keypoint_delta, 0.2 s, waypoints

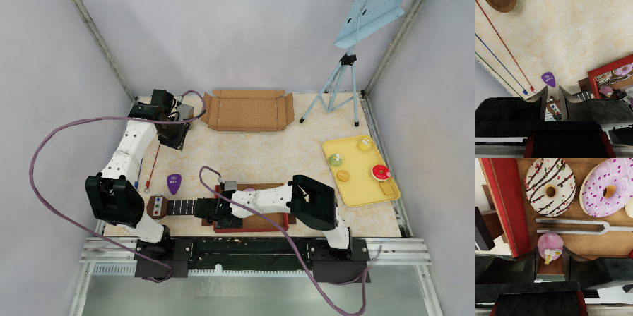R -69 932 262, -1 94 35, 100 1 2, 45. L -250 772 494, 16 93 33, 91 0 -42, 24. Camera 960, -4 87 50, 100 4 0

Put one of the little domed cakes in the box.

R499500500485501499519499500 L500501500495500502503500499
